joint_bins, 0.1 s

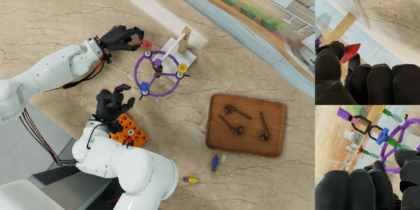R joints 6 -100 -52 -108 -81 27 79, 425 40 186, 82 -50 -28, -52 -85 0, 26, tips -29 -116 187, -10 -154 199, -24 -119 109, -11 -114 98, 0 -120 88. L joints 56 -65 -34 -41 5 -27 25, 604 144 85, 28 -92 -27, 95 30 -2, 15, tips -35 140 199, -28 156 191, -32 128 106, -16 126 95, -5 130 83. Camera 352 -123 1292, 9 6 -99, 61 -79 0

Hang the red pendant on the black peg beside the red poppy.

128 128 128 128 128 128 128 77 128 128 128 128 128 128 128 128 128 128 128 128 128 128 128 128 128 128 128 128 128 128 0 128 128 128 128 128 128 128 128 128 128 128 128 128 128 128
